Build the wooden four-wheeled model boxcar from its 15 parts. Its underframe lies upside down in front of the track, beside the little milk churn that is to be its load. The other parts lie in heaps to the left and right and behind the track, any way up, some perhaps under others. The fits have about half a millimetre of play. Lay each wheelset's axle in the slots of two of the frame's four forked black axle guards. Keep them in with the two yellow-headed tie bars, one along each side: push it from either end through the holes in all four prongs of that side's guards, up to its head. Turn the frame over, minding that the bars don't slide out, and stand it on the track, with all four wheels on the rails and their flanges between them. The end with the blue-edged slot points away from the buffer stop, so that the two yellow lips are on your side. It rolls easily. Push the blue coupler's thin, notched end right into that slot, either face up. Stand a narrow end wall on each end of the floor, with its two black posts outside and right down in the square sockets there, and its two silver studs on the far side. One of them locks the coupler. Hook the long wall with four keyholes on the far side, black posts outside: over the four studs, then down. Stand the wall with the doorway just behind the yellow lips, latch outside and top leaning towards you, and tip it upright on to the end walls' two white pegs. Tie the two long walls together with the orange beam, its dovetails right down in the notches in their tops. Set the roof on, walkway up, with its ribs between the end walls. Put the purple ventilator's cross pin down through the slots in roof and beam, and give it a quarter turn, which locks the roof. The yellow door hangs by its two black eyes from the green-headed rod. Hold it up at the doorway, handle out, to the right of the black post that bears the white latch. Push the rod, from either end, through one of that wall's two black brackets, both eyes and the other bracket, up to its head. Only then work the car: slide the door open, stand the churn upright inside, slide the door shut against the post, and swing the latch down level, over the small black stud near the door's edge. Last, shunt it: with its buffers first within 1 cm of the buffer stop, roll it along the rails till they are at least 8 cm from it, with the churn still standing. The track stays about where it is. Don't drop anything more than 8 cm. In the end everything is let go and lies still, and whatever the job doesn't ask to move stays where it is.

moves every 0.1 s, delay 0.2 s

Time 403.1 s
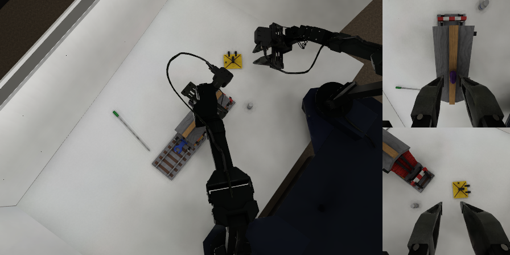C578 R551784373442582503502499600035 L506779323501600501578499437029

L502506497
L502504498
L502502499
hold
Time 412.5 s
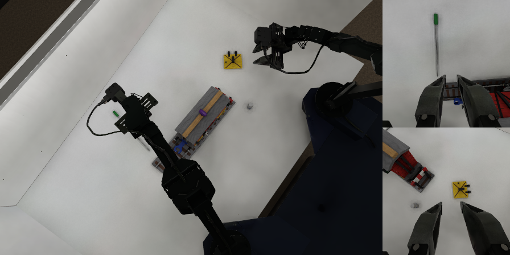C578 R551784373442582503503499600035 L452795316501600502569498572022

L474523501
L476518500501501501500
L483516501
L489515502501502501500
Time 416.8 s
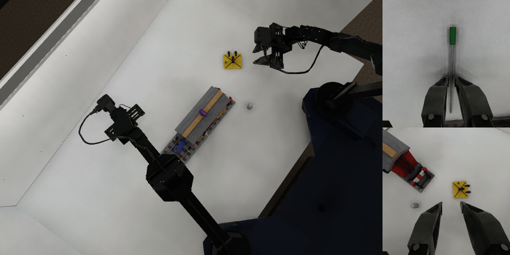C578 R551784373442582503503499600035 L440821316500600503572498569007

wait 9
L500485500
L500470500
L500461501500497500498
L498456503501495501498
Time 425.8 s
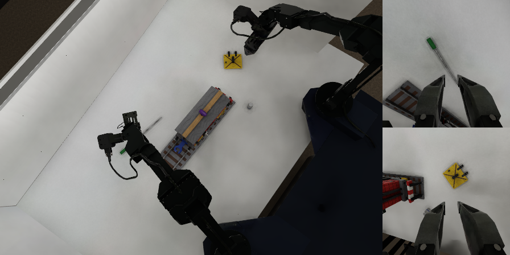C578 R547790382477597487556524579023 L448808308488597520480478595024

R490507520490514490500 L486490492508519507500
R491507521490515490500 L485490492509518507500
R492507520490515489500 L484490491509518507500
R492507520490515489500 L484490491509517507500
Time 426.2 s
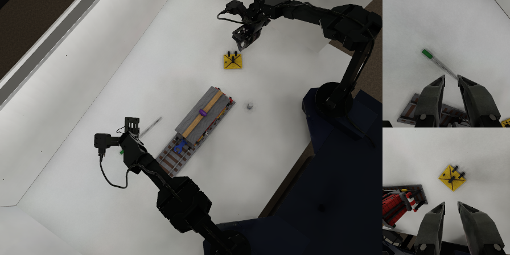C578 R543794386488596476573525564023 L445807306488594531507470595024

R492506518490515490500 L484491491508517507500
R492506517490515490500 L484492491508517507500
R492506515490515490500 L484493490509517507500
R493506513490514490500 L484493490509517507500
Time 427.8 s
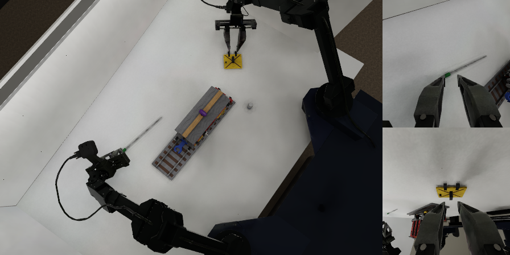C578 R536811392504578438600499506023 L432806293515575564589462524024

R500495502 L487499493508519507500
R499495502 L487499492508519507500
R499495502 L488500493508520507500
R500496501 L488500493508520507500
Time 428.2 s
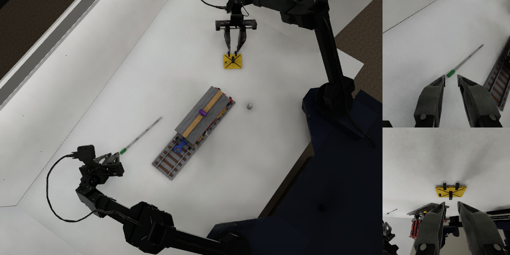C578 R536810391504578438600499506023 L429807291525571566594467501024

R500498501 L490500494508520507500
L491500494508520507500
L492500495508520508500
L492500496509520508500
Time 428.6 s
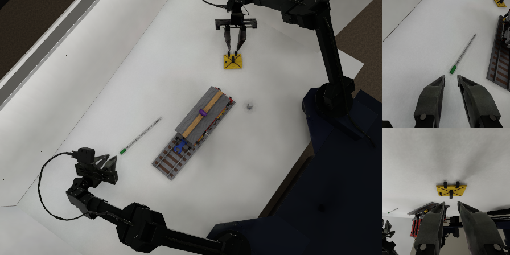C578 R536809392504579438600500505023 L428808289536568563593475474024

L493501498509520507500
L494500498508519507500
L496500499508519507500
L497500500508520507500
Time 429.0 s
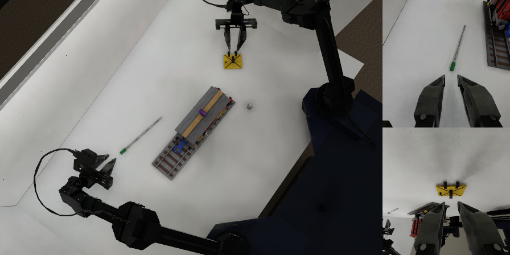C578 R536809392504579438600500505023 L427811288548566558583486446024

L500501503507515505500
L502501505505509504500
L503501508504505503500
L502500508503504503500
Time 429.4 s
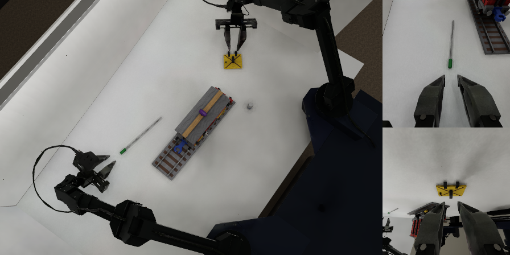C578 R536809392504579438600500505023 L427812287554565553573494432024

L503501508503504502500
L502501507503504502500
L500499505503503502500
L498497504502501502500
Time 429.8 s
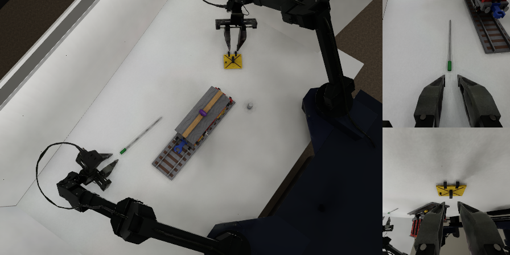C578 R536809392504579438600500505023 L429814289556565551570496428024

L497495503
L497495503
L498495503
L498495503
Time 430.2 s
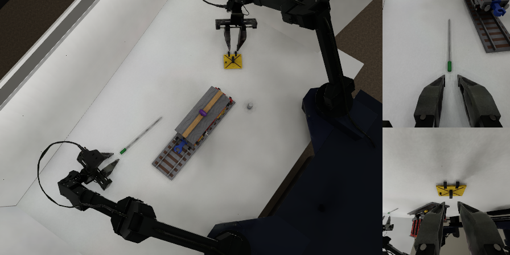C578 R536809392504579438600500505023 L429815289556566551569497428024

L498495503
L498495503
L498496501
L498496501
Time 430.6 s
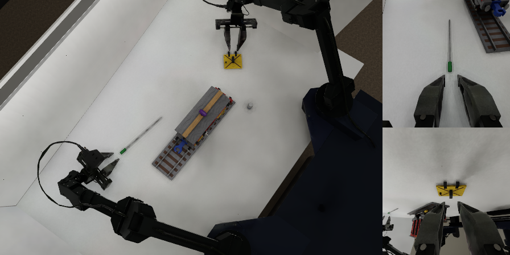C578 R536809392504579438600500505023 L429815289556565551569498428024

L498497500
L498497500
L499498500
hold
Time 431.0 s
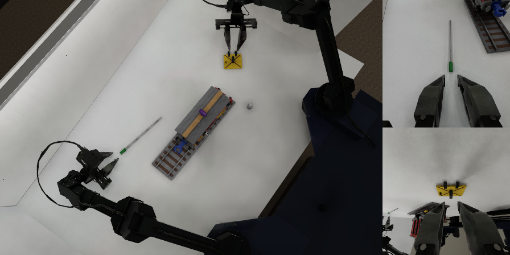C578 R536809392504579438600500505023 L428814290555565552569499428024

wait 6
L506504504501501499500
L510508507
L511510508
L513511509
L511510507
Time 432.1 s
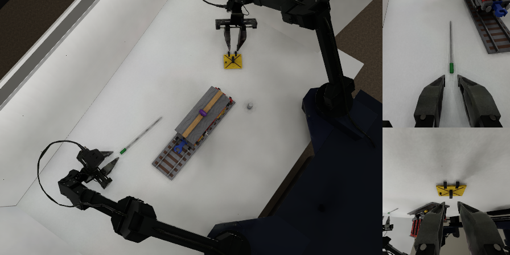C578 R536809392504579438600500505023 L429815291555565552569500427024

L509509505
L509508504
L509509504
L509509504
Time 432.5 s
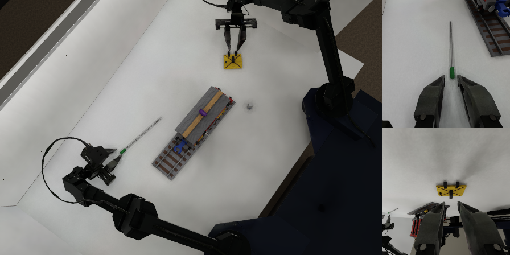C578 R536809392504579438600500505023 L431816293555565552569500427024

L508507503
L507508503
L506509501
L506509501
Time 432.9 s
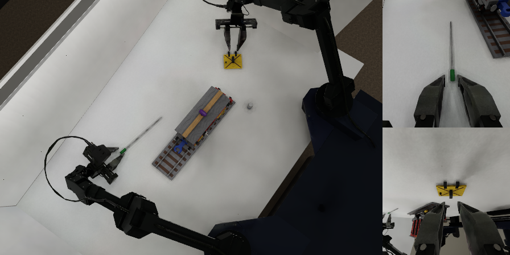C578 R536809392504579438600500505023 L433818295555565552569500427024

L506509500
L506509499
L506508499
L506508499
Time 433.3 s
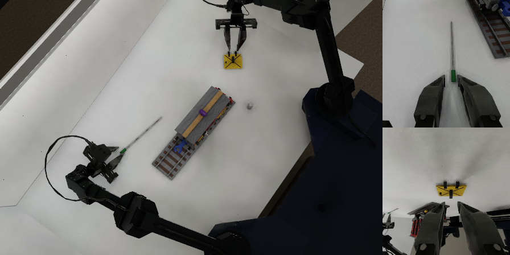C578 R536809392504579438600500505023 L433818295555565553569501427024

L506508499
L506508499
L504506499
L502504499
L500502499
hold
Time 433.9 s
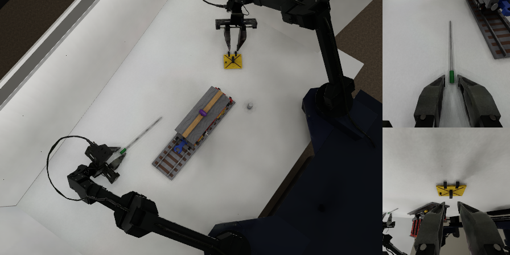C578 R536809392504579438600500505023 L434819295556565552569499427024

hold
hold
hold
L500500500500501500476
L500500500500501500476
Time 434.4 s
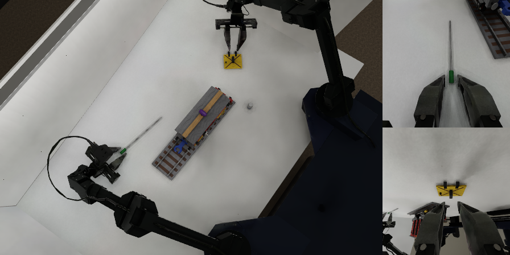C578 R536809392504579438600500505023 L434820295556565552569499427024

L499499500500500500489
L499499501500500501492
L499499500500500501492
L499500500500500500492
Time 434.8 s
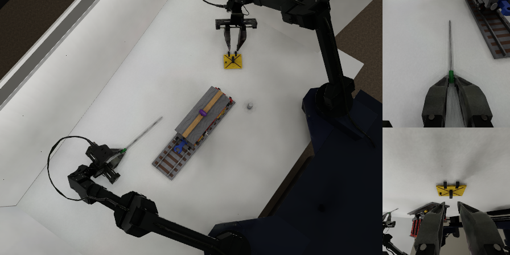C578 R536809392504579438600500505023 L434820295556564552568499427009

hold
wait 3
R500507495
R501513491499500499500
R503514489498500499500
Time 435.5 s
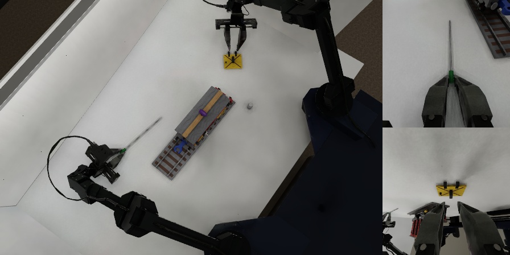C578 R536809392503579439600500505023 L434820295556565552568499427009

R503515486497499499500
R503516486497498499500
R502513487497498499500
R503513487497499498500
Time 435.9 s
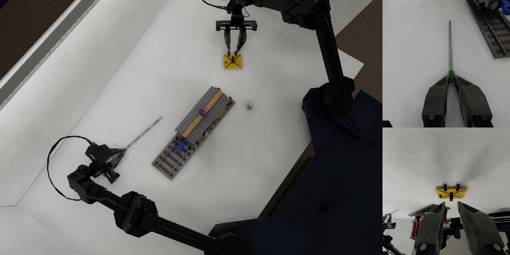C578 R536812391502579439600501504023 L434820295556565552568499427009

R503514487497499498500
R503513487497499498500
R503514486497499498500
R503514486498499498500
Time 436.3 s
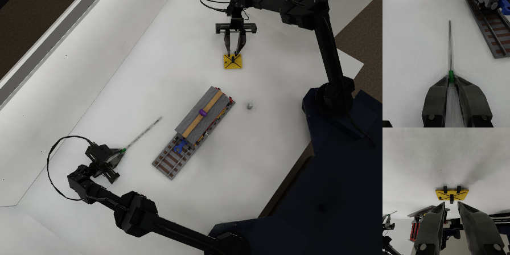C578 R536814389502579439600500504023 L434820295556565552568499427009

R503513487498499499500
R503510489497498499500
R504508491497498498500
R504508491497499498500
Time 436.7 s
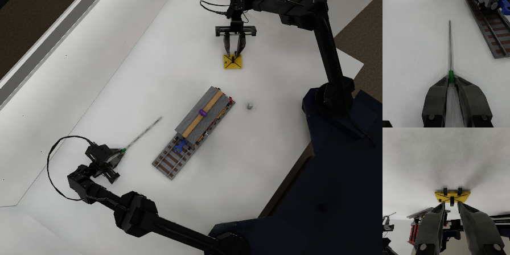C578 R536816388502579439600501504023 L434820295556565552568499427009

R503508492498499498500
R503508492498499498500
R502505494
R502503495
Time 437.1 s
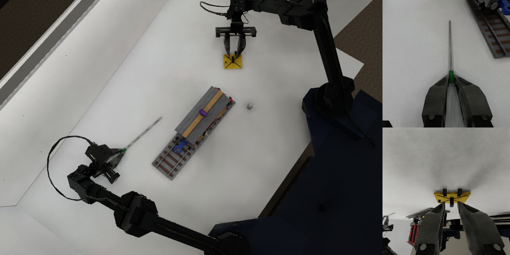C578 R536816387503579438600500505023 L434820295556565552568499427009

R501502497
hold
hold
R500500500499500500477
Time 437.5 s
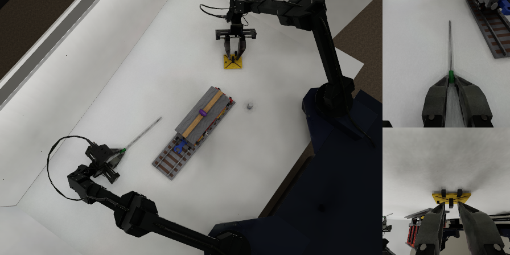C578 R537817386504578437600499505023 L434820295556564552568499427009

R500500500500500500477
R500500501500500500490
R499499501500500501495
R500500501500500500495
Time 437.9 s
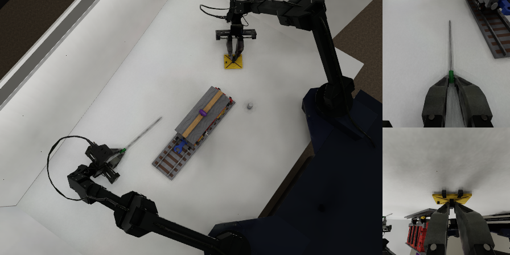C578 R537817385504578437600499505007 L434820295556564552568499427009

R500500501500500500495
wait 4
R500484501 L500486499
R499468501 L501471500
R499451502503499502495 L501458499499500500492
R498442502507498504495 L500450498498499500492
R499437494512495506495 L508451483496498497492
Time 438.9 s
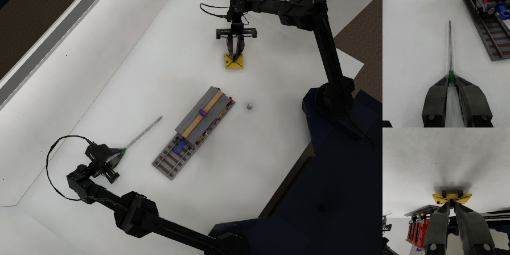C578 R537813385505577436600499506007 L435816295557564552568498427009

R499435487517493508495 L516454470495497494492
R498442480518492508495 L519462463495497495492
R498453477516493508495 L516471460496496496492
R499462477514494507495 L516478463496497497492
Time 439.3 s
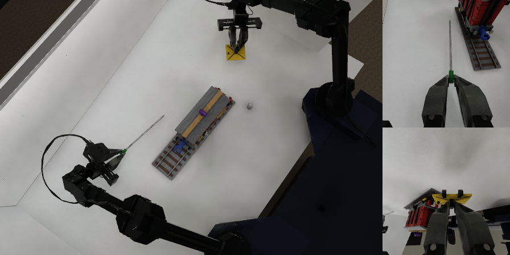C578 R536792384502586448599505512007 L439801290559564549569491428009

R500468475513494506495 L518481464496497497492
R499470472514494506495 L520482464497497497492
R499473470513494506495 L520484465497498497492
R499477467513494507495 L521486464497498497492
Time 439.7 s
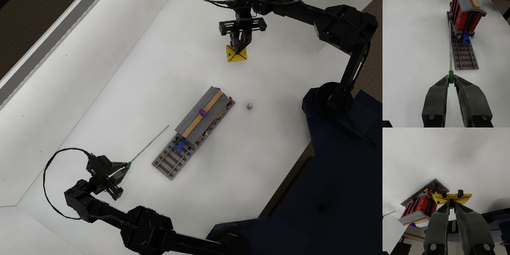C578 R536779376498593464597511521007 L445794278561563549571484431009

R499481465514494507495 L522487463497498496492
R498483465513494506495 L523488464497498496492
R498486463513493506495 L526491465496498496492
R498490462514494506495 L529493467496497495492
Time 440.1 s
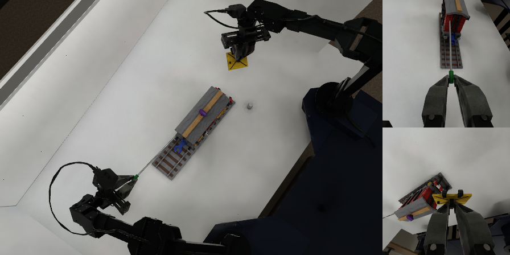C578 R535771365492597479594514530007 L452789267562562548572479434009

R498492463513494506495 L529495470496497495492
R497495462514493506495 L528501484496497495492
R497498462514493506495 L528508497496498495492
R497500463513493506495 L527511505496498495492
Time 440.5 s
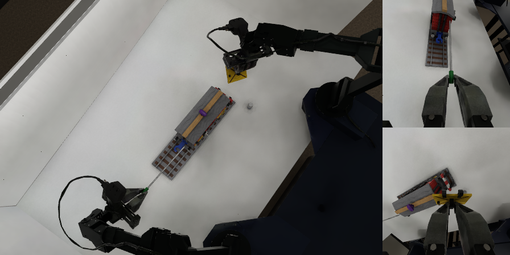C578 R534767352485599494591516539007 L462786257564561547573472438009

R496504463514493506495 L519507506498499497492
R495507463515493507495 L510504503
R495508465514492506495 L505502500
R494511465514492506495 L504501499
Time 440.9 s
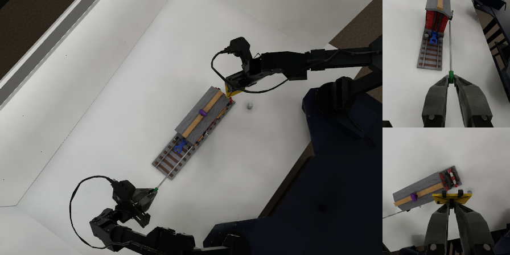C578 R532766337476596511586516549007 L469789258565560546573467440009

R494515466515493506495 L504501499
R495517469514493505495 L504501499
R494521471515491505495 L502500499
R493525473517492506495
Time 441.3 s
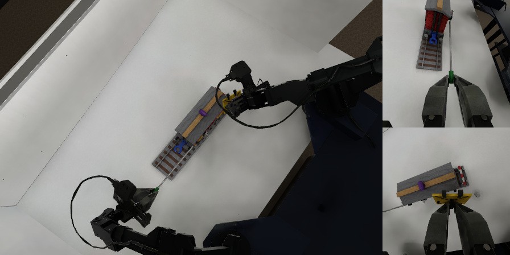C578 R531769325467592522581515556007 L469789258566560546573466440009

R494524476515492505495
R494528478515491505495
R492532481516492506495
R494529485515493505495
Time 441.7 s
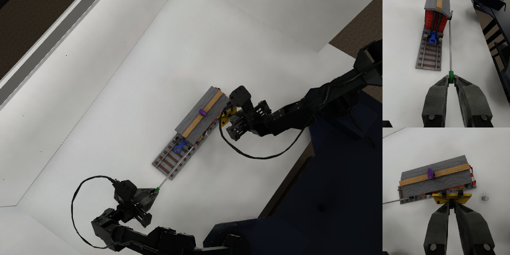C578 R528776315457583535575511566007 L469789258566559546573466440009

R494532489515492504495
R493533494514492505495
R494533496514493504495
R497524498511494503495
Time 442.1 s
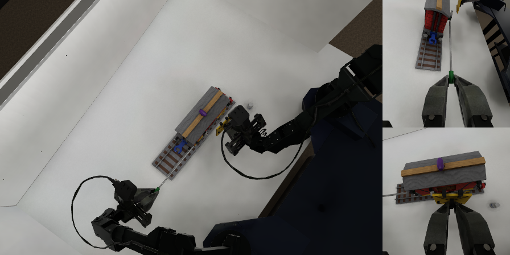C578 R525785310449574543570507571007 L470789258566559546573466440009

R496519502508496502495
R496516506506497501495
R495515508505498500495
R496513508505498500495
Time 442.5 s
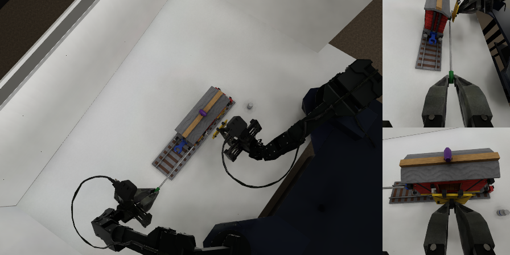C578 R523792309443567547565503576007 L470789258566559546573466440009

R497511508504499501495
R497510507504499501495
R498511508503499500495
R498511508503500500495
